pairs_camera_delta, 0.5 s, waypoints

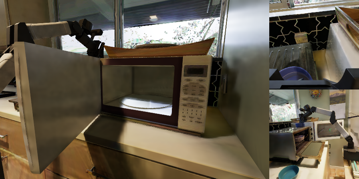R -223 -183 841, 42 33 85, 86 15 -49, 46. Camera 260, 1 -99 -17

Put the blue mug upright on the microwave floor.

position x=+2 y=+5 z=+2 rotation rx=-0.7 ry=+1.3 rz=+1.0 grip=-46
